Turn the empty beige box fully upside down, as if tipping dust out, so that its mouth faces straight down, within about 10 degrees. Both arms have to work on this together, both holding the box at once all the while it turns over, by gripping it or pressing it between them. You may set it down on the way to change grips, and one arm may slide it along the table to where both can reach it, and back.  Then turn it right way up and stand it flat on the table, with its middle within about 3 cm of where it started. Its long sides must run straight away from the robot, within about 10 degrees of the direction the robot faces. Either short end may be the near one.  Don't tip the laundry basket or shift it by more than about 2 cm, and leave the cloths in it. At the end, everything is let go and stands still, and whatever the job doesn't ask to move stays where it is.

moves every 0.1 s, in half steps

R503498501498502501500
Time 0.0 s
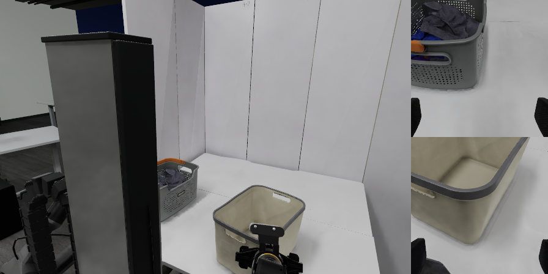C516 R549624392525554580596495473100 L424619464545546577586501449100

R515494505496506505500
R528488512492512510500
R545478522487518514500
R559468537487522514500
R565462552488526512500
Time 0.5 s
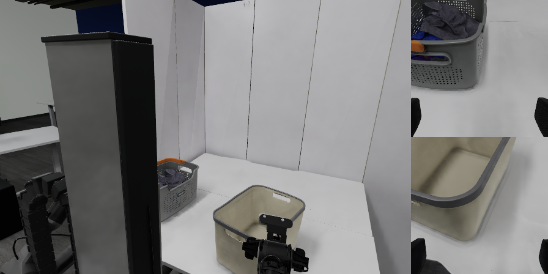C516 R555622396527563573594501465100 L424619464545546577586501449100

R565462571490526506500
R557462585492524502500
R546466598495520499500
R532470602496516498500
R520474597501514495500
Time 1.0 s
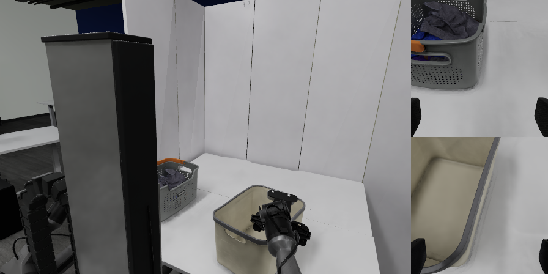C516 R564618412534570563588500452100 L424619464545546577586501449100

R513480582503510494500
R507484559504504495500
R502488536
R501490518
R503492510
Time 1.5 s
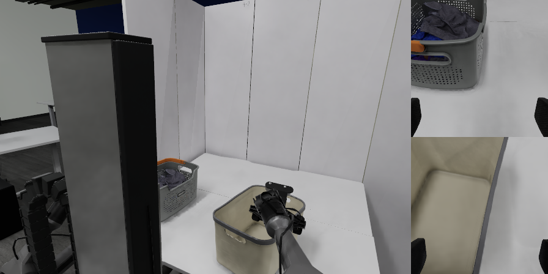C516 R565617421537569562586499449100 L424619464545546577586501449100

R502490508
R502492508
R502492508
R501494506
R502496503
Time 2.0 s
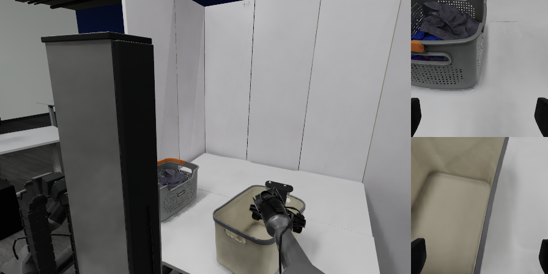C516 R565616421537569562586499450100 L424619464545546577586501449100

R501498502
hold
hold
hold
R502514503494506506484 L503476517491498501500
R503528505488510512484 L508452533483498503500
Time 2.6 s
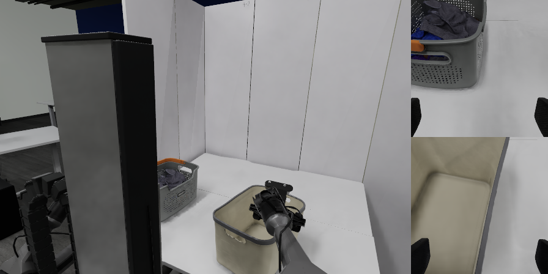C516 R565616422538569561586498449089 L424618464544548575586500449100

R503538505485514518491 L510432545478496501500
R504548507484516521482 L519430556479494500492
R506554510484516521483 L527436563480492502492
R508556514484516521491 L534442566482492501495
R511562519484514521483 L546446566487496501495
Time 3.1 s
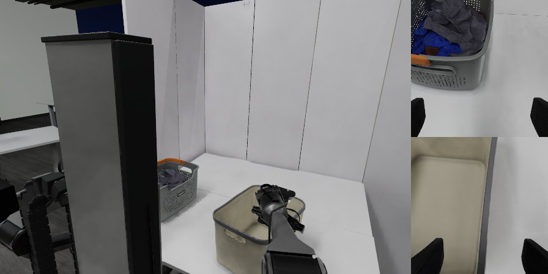C516 R568626424535580549580502440065 L427606475539561569588496453092

R513566522486514520483 L556452564488496500500
R513568527486514520491 L562456566489494502500
R509554520490510515483 L564462567495490503500
R507540512496504509483 L567468563498490504500
R504528507500502504491 L573474554495494503500
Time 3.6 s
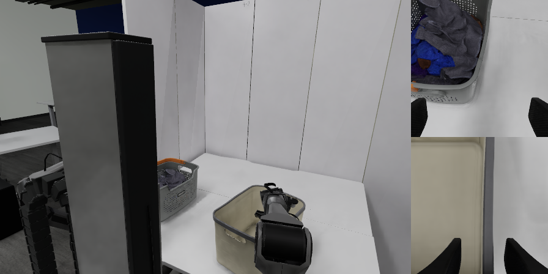C516 R571637429530586540575504434037 L440600487536567565590495456089

R501520502499500503463 L578480550497496502492
R498516497498502504463 L582484545498496501492
R499512494498502504478 L586488540498496501500
R497510495 L591490537501498502495
R497510495 L593492532
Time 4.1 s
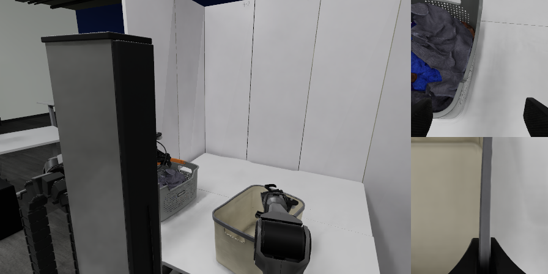C516 R571638430530586540575505434005 L456599496531571563591498458079

R497510495 L593498529503498501500
R501508502498498501496 L592500523
R504508511 L594500519505498497500
R508508518498496501496 L597504515
R506506518 L569500511
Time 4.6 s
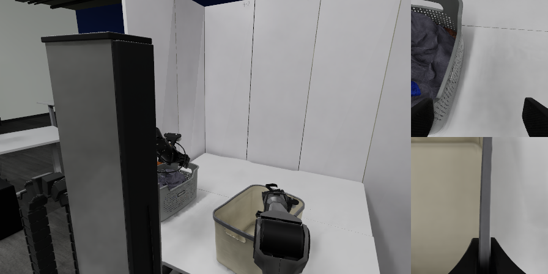C516 R572639431529586541576505435005 L474601500529571564591500458078

R510502529501494502496 L568502505505500497492
R515502538499492503496 L575506502506500499492
R518502547498490501496 L591510500506502499500
R519502549498490501496 L593518497506502499495
R518506547498490501496 L592520490505502497500
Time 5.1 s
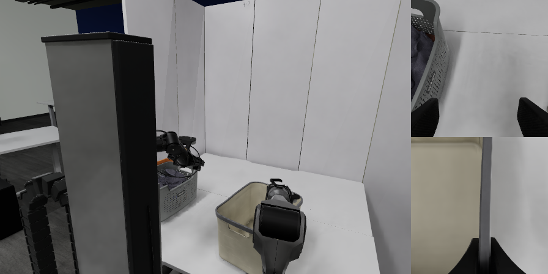C516 R576638439527586542579505439005 L489605500529570565591502458068

R518508547498490501496 L592520488507502496500
R518506547497490502496 L593520485507502496500
R517506548497490502496 L591522481507502496500
R518508547497490502496 L591522477506502494500
R511508531497492502496 L563514484506502494500
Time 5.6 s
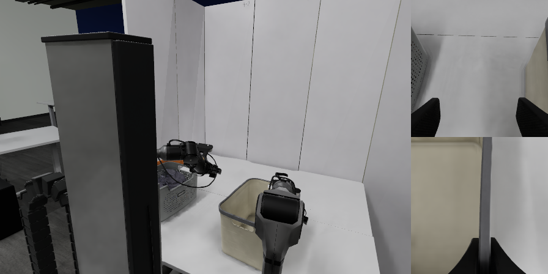C516 R580638449524587544583505445005 L506611496530568567590504456066

R511508531497492502496 L561516481506502494492
R511508535497492502496 L566518478506502494492
R514508540497492502496 L574522473506504494500
R510508529497494502496 L558518476506504494500
R509510523497494502496 L548514479504502495500
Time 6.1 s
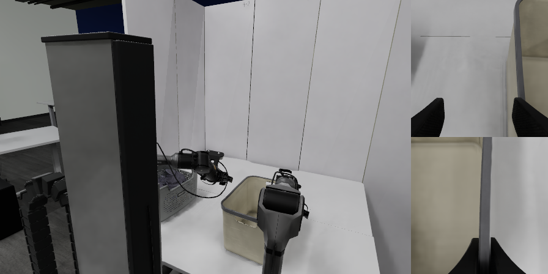C516 R583638457522586545586505449005 L517617492531565569589504455059

R507508519497496502496 L543510479504502495500
R507510519497496502496 L542508480504502495500
R505510516 L534510483504502495500
R504510514497496502496 L529508486
R502510511 L525504488
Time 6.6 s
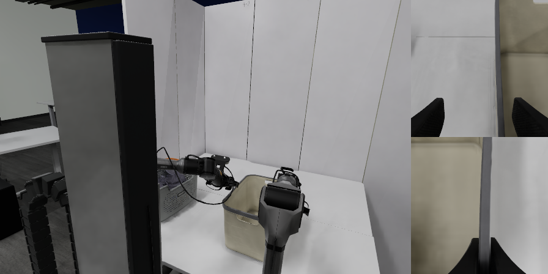C516 R585638461521586546587505451005 L523620489533564570589504454059

R502510508 L523502489
R502510508 L522502490
R502510508496498505496 L522502490502502496500
R502510508 L522502490
R499510503 L516500491
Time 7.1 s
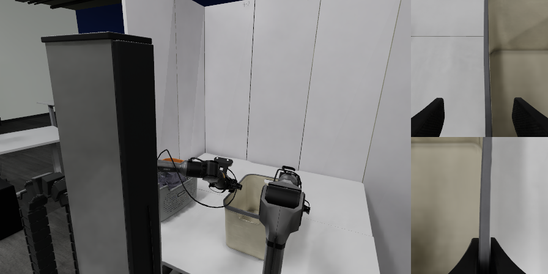C516 R586638463520586546588505453005 L526621487534563570589504454059

R497510499 L512496493
R495510496 L510494497
R495510496 L508494498
R495510496 L508494498
R495510496 L508494498
R495510496 L507496496
R495510496 L505498497
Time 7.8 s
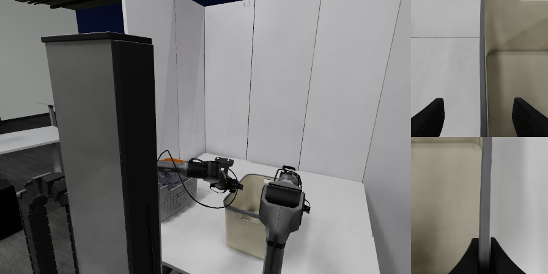C516 R586638463520586546588505453005 L527621487534563570588503454059

R494510494
R495508496
R495508496
R495506496
R498506497
R498506497
R498506497
R498506497
R498506497
R498504497
R498504497
R498504497
R498504497
R498504497
R499504498
R499504498
R499504498
R499504498
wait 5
L501516502487500505491
L505534504473500509491
L508554509462502515491
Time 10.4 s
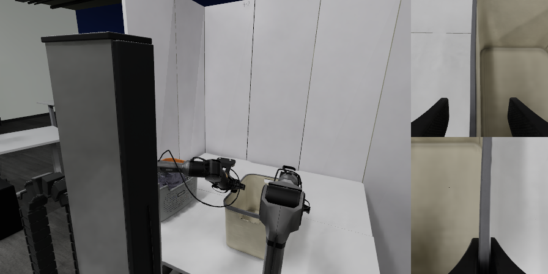C516 R586638464520586546588505453005 L529623486536567565588500452050

L505570516456502519495
L506582522454502520493
L510590524454502520495
L505564516467502515500
L501548509481502511495
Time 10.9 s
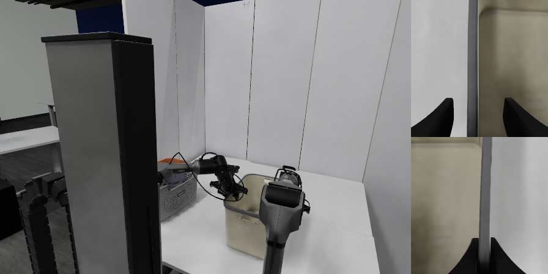C516 R586638464520586546588505453005 L532638491527585545588496453042

L499534510491500505495
L500520504495500503460
L499512503497500502461
L499506498497502499476
hold
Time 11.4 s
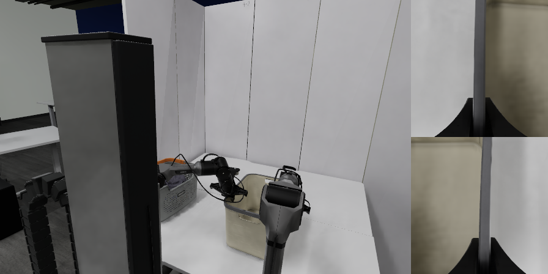C516 R586639463520586546588506453005 L532640492526586543589497454006

L499502498498502501495
L499504498498502501495
R494478497504498495496 L494480497502502499495
R489456497508498493496 L488458495507502496495
R491436505524496490496 L488428500521500492496
R499414519539494484496 L492402507537498488496
